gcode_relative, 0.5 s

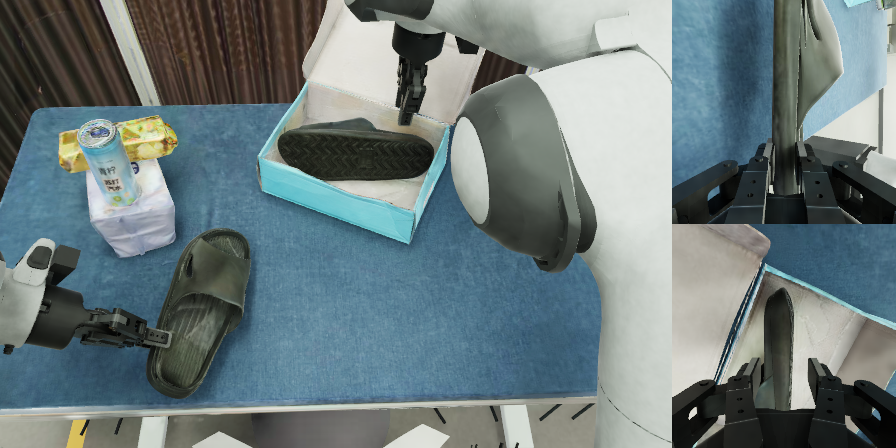R 648 -68 157, -15 6 -99, -99 -9 15, 40. L 252 265 89, 7 -77 -63, -6 -64 77, 15. Camera 3 -7 821, 53 4 -85, 8 -100 0

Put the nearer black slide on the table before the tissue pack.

T1 G91 G1 X10.9 Y10.2 Z-3.8 A-1.6 B0.7 C1.6 S39.9
T2 G91 G1 X-0.5 Y0.6 Z-11.6 A0.0 B0.0 C0.0 S0.2
